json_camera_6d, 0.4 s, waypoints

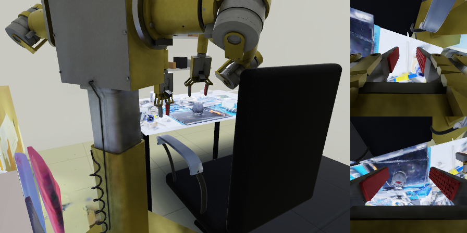R 116 -112 1113, -4 87 50, -97 8 -23, 78. L -55 -15 1075, 0 96 29, -72 21 -66, 36. Camera 384, 0 -95 -31
{"right": {"position": [0.116, -0.112, 1.113], "rotation": [0.243, 0.492, -0.836, -0.969, 0.083, -0.232], "gripper": 0.078}, "left": {"position": [-0.055, -0.015, 1.075], "rotation": [0.696, 0.208, -0.687, -0.718, 0.206, -0.665], "gripper": 0.036}}

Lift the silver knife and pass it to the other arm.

{"right": {"position": [0.116, -0.112, 1.113], "rotation": [0.242, 0.491, -0.837, -0.969, 0.084, -0.231], "gripper": 0.080}, "left": {"position": [-0.055, -0.014, 1.075], "rotation": [0.696, 0.207, -0.687, -0.718, 0.207, -0.665], "gripper": 0.030}}
